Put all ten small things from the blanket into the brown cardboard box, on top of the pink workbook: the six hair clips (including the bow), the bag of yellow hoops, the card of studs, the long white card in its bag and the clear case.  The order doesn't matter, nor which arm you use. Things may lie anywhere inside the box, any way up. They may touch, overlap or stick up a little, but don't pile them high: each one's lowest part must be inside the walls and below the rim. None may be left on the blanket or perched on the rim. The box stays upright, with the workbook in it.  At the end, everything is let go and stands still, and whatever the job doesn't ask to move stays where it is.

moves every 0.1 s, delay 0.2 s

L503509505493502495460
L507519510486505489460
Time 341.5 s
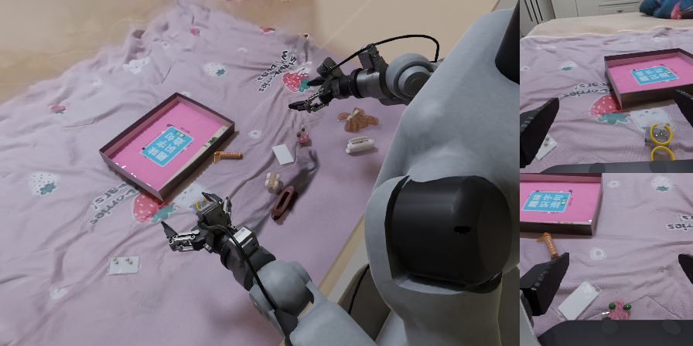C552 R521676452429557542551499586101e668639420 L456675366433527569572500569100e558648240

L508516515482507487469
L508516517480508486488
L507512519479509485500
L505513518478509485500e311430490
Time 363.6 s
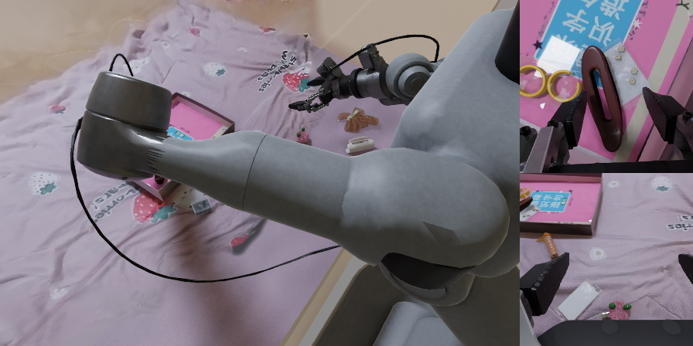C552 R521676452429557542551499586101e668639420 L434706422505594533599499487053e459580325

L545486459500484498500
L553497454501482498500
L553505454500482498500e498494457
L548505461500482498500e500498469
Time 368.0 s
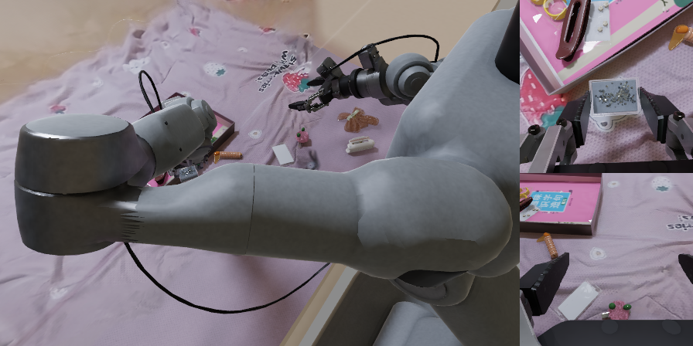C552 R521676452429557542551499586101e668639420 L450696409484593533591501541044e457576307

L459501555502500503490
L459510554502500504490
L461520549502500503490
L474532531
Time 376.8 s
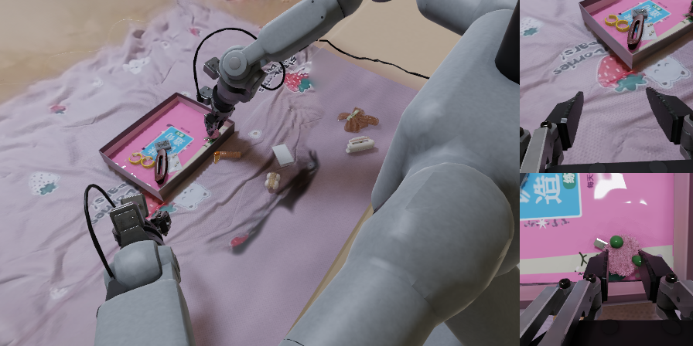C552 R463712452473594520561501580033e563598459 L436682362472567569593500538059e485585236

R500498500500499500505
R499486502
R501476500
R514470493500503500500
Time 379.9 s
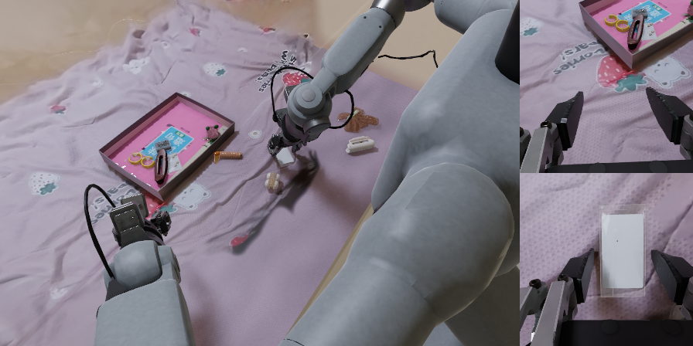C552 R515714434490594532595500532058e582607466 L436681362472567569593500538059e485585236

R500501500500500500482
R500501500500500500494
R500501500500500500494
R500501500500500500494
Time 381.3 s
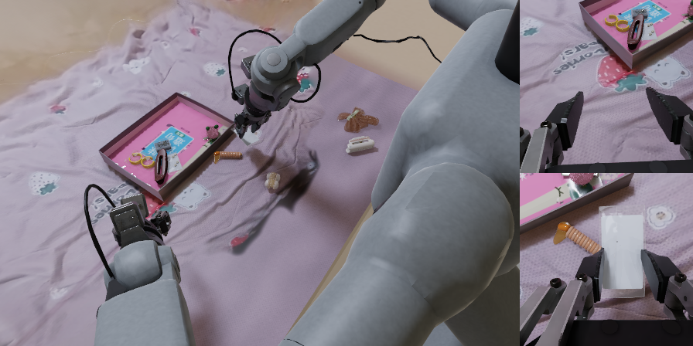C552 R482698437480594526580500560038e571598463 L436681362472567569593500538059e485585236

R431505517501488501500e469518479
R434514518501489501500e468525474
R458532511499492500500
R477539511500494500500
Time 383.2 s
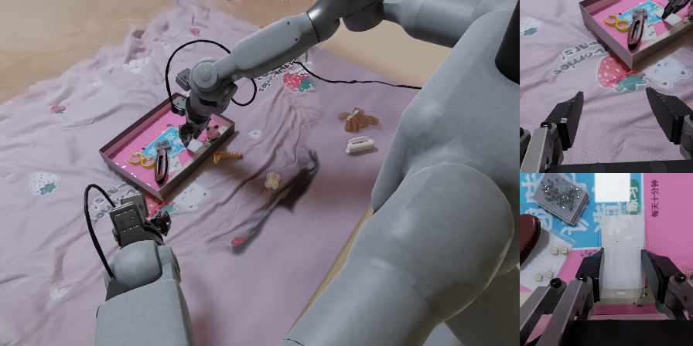C552 R447714444473594520560500580038e552609449 L436681362472567569593500538060e485585236

R500499499500500500512
hold
R500487499
R501475500500499500500
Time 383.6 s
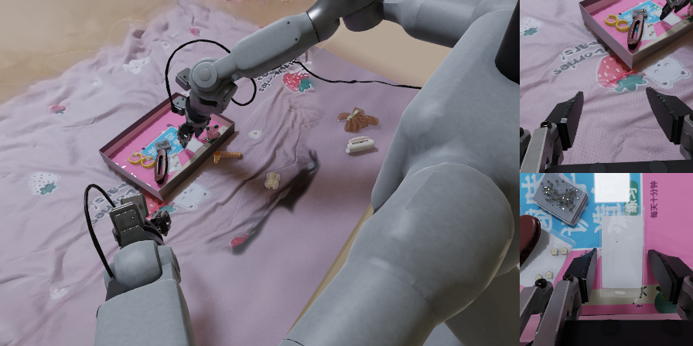C552 R447714444473594521560500580053e553608450 L436681362472567569593500538060e485585236

R513463503500491500500
R527460504499485500500
R546472510500481500500
R560486508500478500500
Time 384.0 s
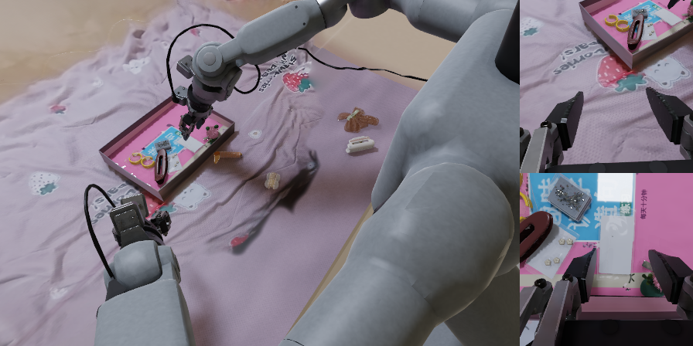C552 R453701446471594517551500586053e562602457 L436681362472567569593500538060e485585236

R570500508500477499500
R568503507500476499500
R568505506499474499500e562475515
R568504508499473499500e559472509
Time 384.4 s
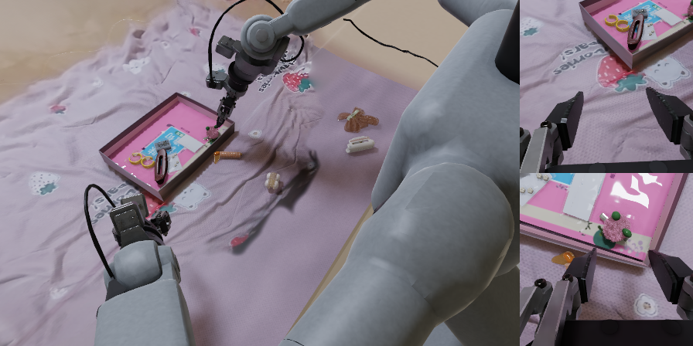C552 R478698451466594507520499598053e587593468 L436681362472567569593500538060e485585236

R570504513501474498500
R569505512500474499500
R568504511499473499500
R569504513500474499500e545481493
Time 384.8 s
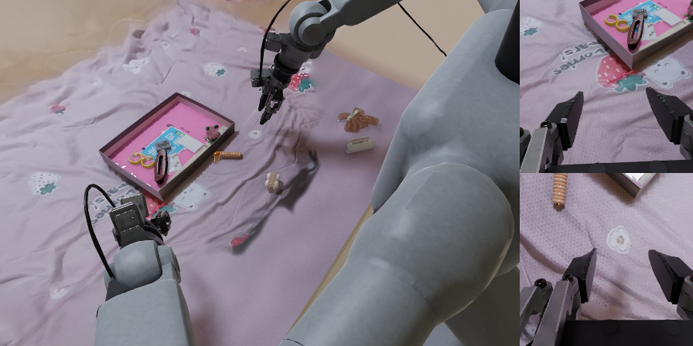C552 R505699455466594493478499597053e611584471 L436681362472567569593500538060e485585236

R566504513500475499500e541486491
R568504514500475499500
R566504516500476499500
R566504517500478499500
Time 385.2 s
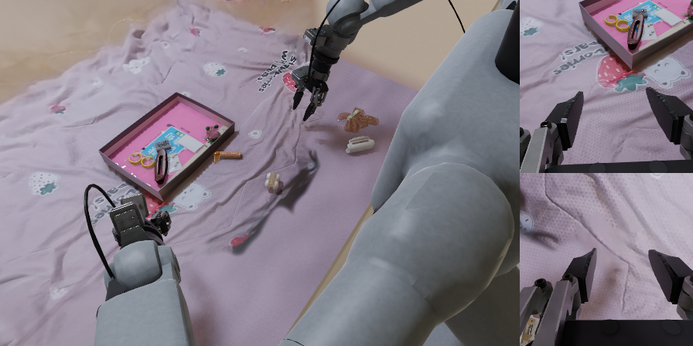C552 R533700459472594480440500580053e630580468 L436681362472567569593500538060e485585236

R559503515500479500500
R553503513500481500500
R538502510500482500500
R527502508500484500500
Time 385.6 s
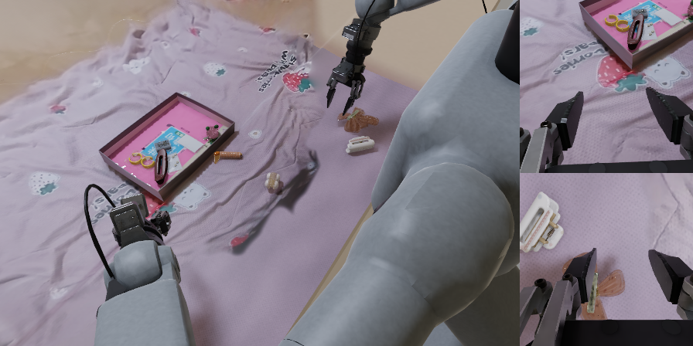C552 R559701464481594472417500555053e643582463 L436681362472567569593500538060e485585236

R514501506500492500500e504505498
R505501503e504505498
hold
hold
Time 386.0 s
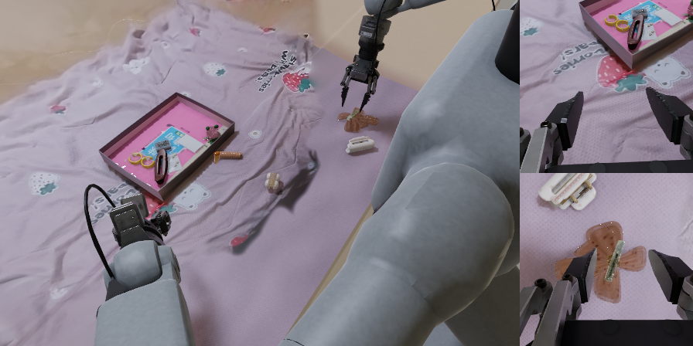C552 R565702466485594469410500543053e647583461 L436681362472567569593500538060e485585236

hold
hold
R506512503500501499477
R511522505500502499477
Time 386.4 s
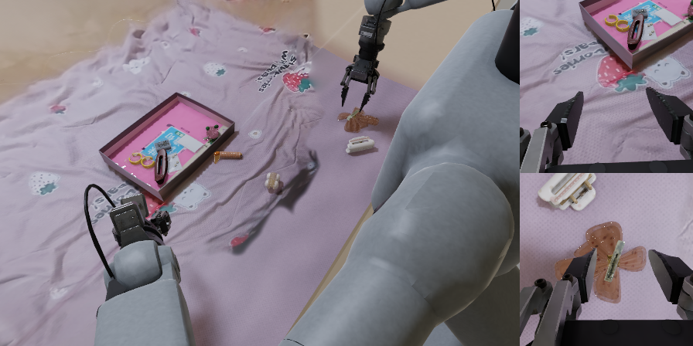C552 R565702466485594469410500543053e647583461 L436681362472567569593500538060e485585236

R510523503500502499484
R506519501
R502510499
R502503499
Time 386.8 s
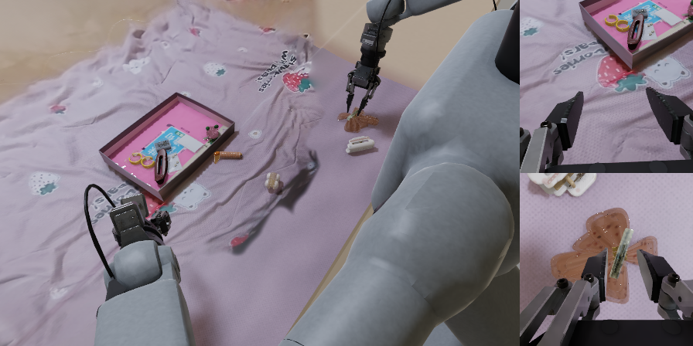C552 R568710468484594470411499546031e645584462 L436681362472567569593500538060e485585236

hold
hold
hold
R499501500500500500470
R499501500500500500470
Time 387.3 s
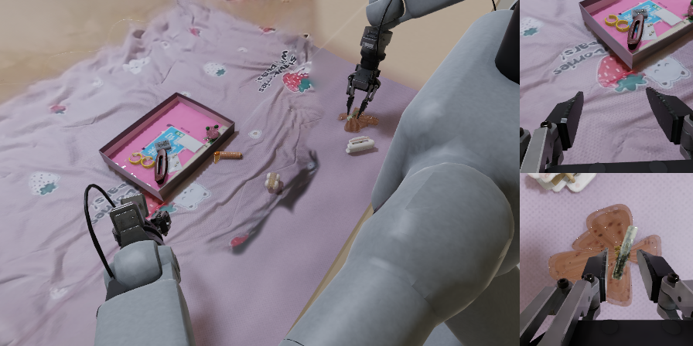C552 R568710467485594470411500546031e644584463 L436681362472567569593500538060e485585236

R500501499500500500481
R501501499500500500494
R500501499500500500494
R500501499500500500494
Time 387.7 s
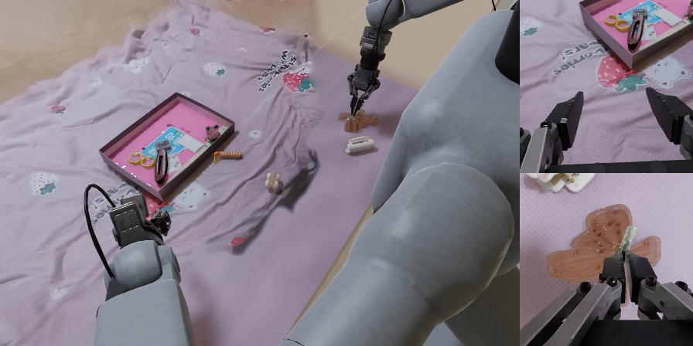C552 R568711468485594470411500546007e645584462 L436681362472567569593500538060e485585236

hold
R500487500
R499475500
R482463499501507501495
R468456496501513502495
R448465491500516503495
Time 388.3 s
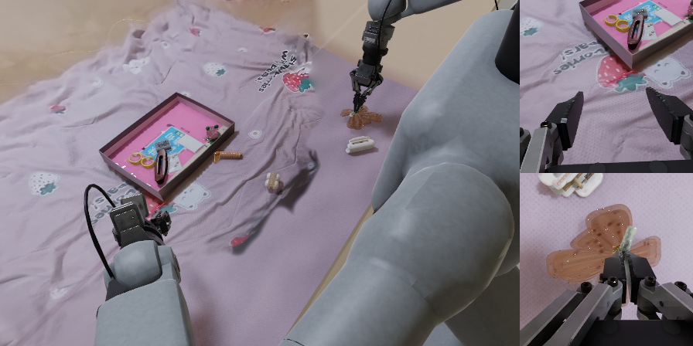C552 R568703467485594471414502550006e647583461 L436681362472567569593500538060e485585236

R436478489500518502495
R434490487500518500495
R435497487500519500495
R436501486500521499495e458503515
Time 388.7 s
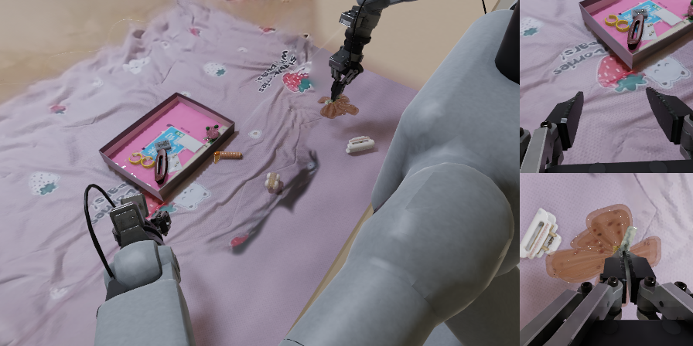C552 R543693464475594476431500573006e641582464 L436681362472567569593500538060e485585236

R436500486500522500495e457508513
R434500484500522501495
R434500485500522500495
R433499486500522500495
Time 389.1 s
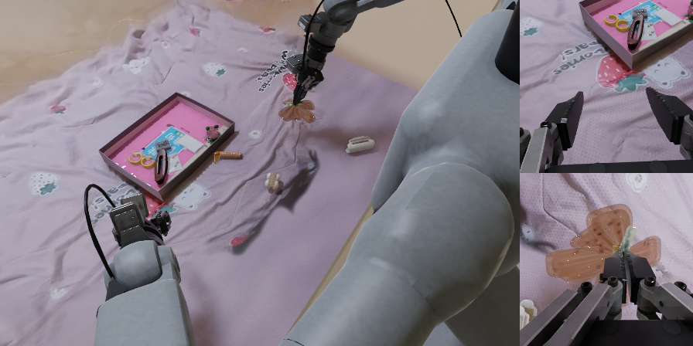C552 R516693460469594487460500592006e621581469 L436681362472567569593500538060e485585236

R433499488500523500495
R435500491501523500495e432494495
R435500492502522500495
R434500491501521500495
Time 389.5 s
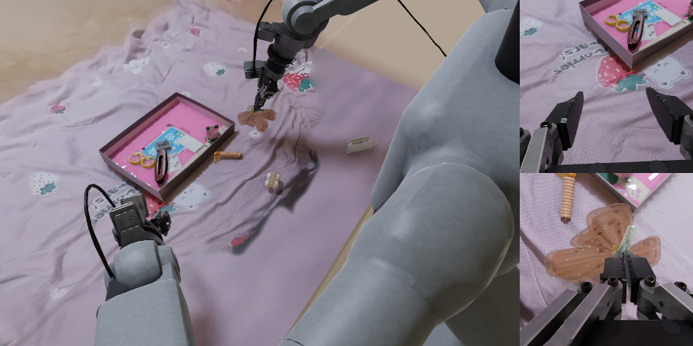C552 R488693454466594497495501600006e596582470 L436681362472567569593500538060e485585236

R431498489500520501495
R433505492500519500495e432506472
R436512493500517500495e434509466
R459527500502513500495
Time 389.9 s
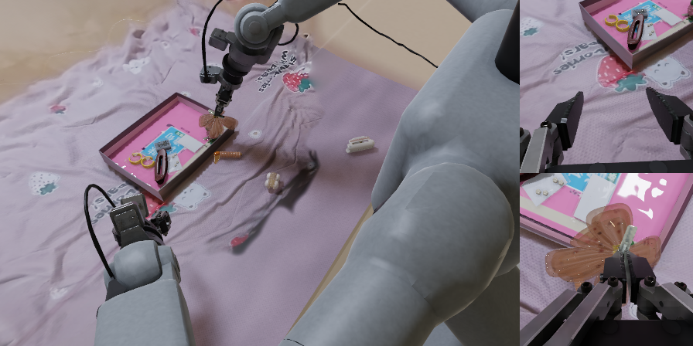C552 R461694448468594507525502597006e571586463 L436681362472567569593500538060e485585236

R480539504501509501495
R495535504500505500495
R499524502
R499509502
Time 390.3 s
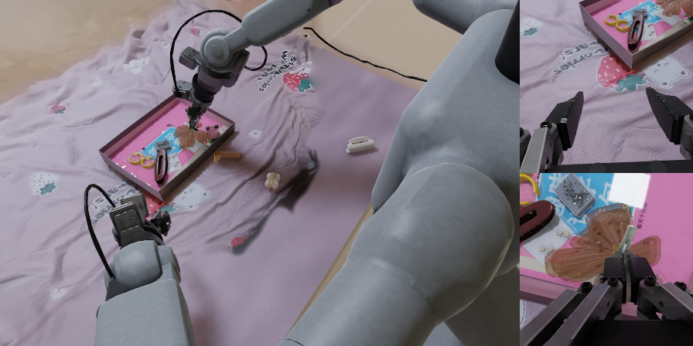C552 R450707448469594512537500593006e556592455 L436681362472567569593500538060e485585236

R500503501
R498499502
R498499502
hold
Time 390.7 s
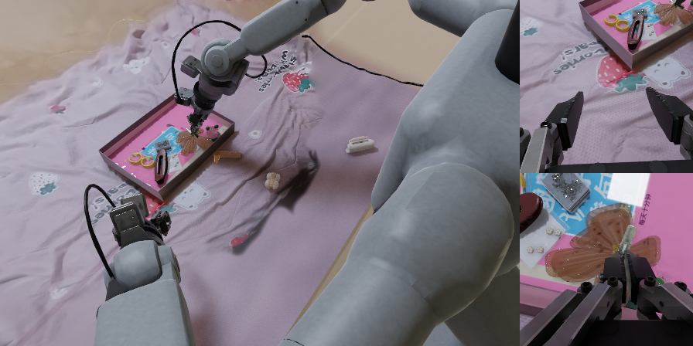C552 R450709448469594512538500593006e555595454 L436681362472567569593500538060e485585236

hold
hold
R499499500500500500539
R500499500500500500539
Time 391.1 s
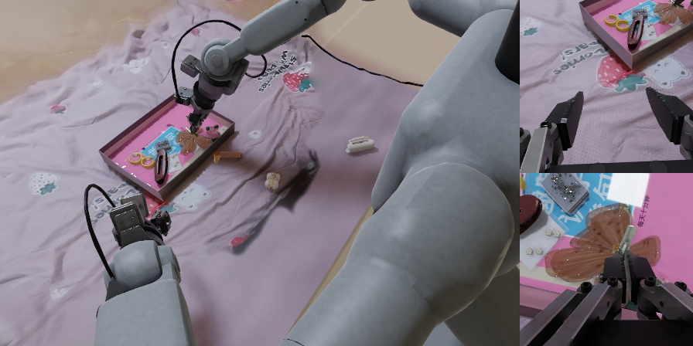C552 R450709448469594513538500593006e554595454 L436681362472567569593500538060e485585236

R500499500500500500531
R500498500500500500512
R504487500e502484502
R509477499e507476506
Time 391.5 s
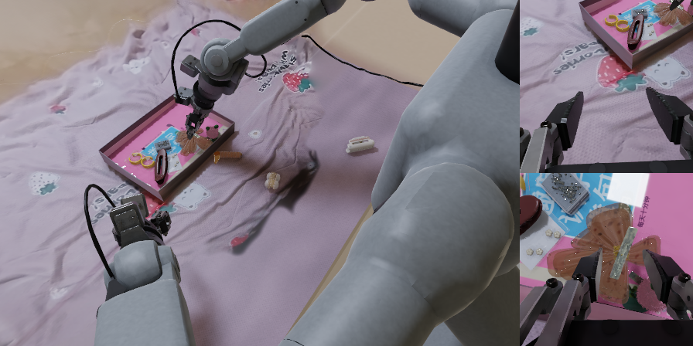C552 R450709448469594513538500593044e555593455 L436681362472567569593500538060e485585236

R529477500501496500500
R550485497500492500500
R566495495500491499500
R569499490499490499500
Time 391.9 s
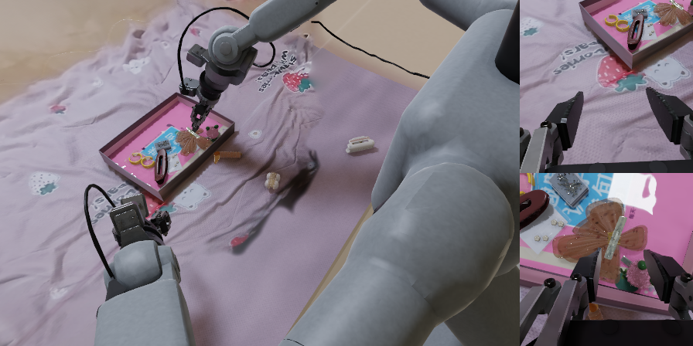C552 R460700449468594512533500594044e564586460 L436681362472567569593500538060e485585236

R572502488499489499500
R572502491499489499500
R572502490499488499500
R572502490499488499500
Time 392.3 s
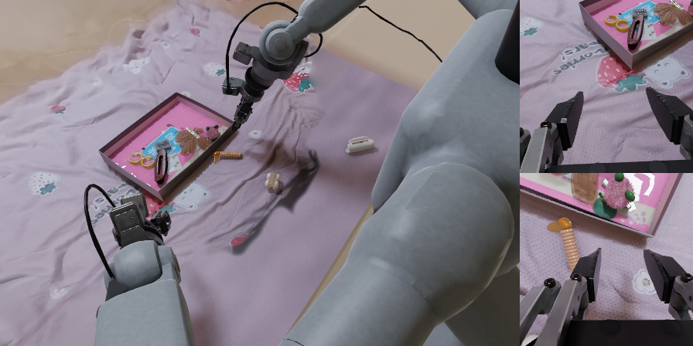C552 R488700447466594507519499598044e588580468 L436681362472567569593500538060e485585236

R573502490499488499500
R571502491499488500500
R571502491499489500500
R572502491499489499500
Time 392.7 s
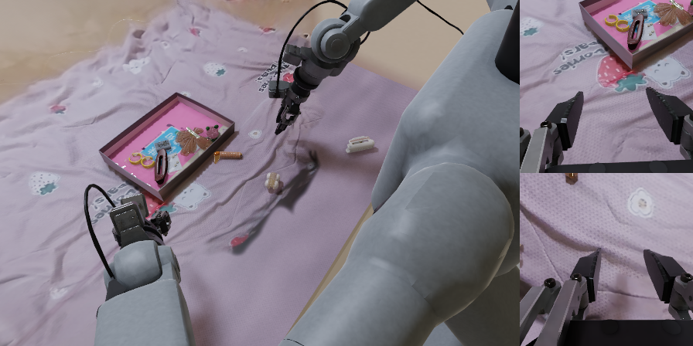C552 R517701445465594501500499600044e616579469 L436681362472567569593500538060e485585236

R570501490498489499500e581509474
R568501492498490500500e591526459
R562500493499491500500
R554500492498493500500
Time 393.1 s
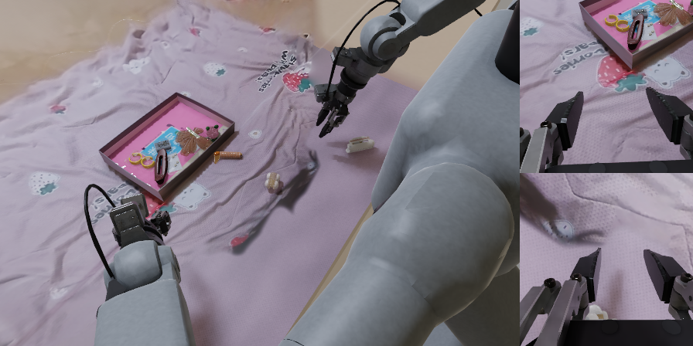C552 R547702443467594495482499598044e648583459 L436681362472567569593500538060e485585236

R538498496499494501500
R530500499500494500500e529507468
R514500498500497500500e515505483
R502499499
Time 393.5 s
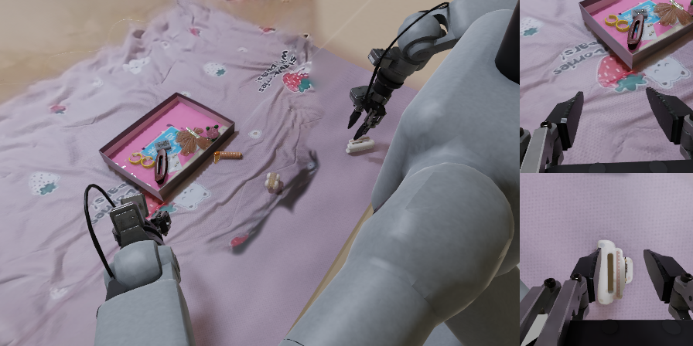C552 R565702441468594490471500596044e671593442 L436681362472567569593500538060e485585236

R500499498
hold
hold
hold
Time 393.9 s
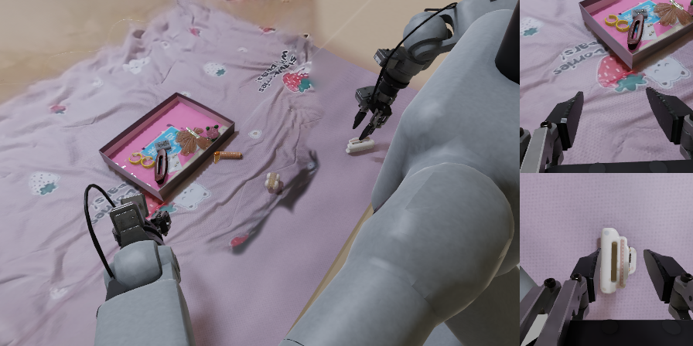C552 R566702441468594491471500596044e674594439 L436681362472567569593500538060e485585236

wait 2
R506512498500501500510
R512525496500501500510
R513528496499501499507
R508523499e488490515
R503512501e490491512
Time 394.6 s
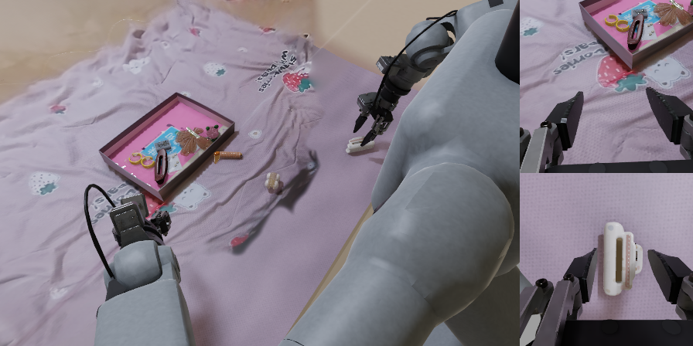C552 R568709440467594491472499596053e674593439 L436681362472567569593500538060e485585236

R503505501
hold
hold
hold
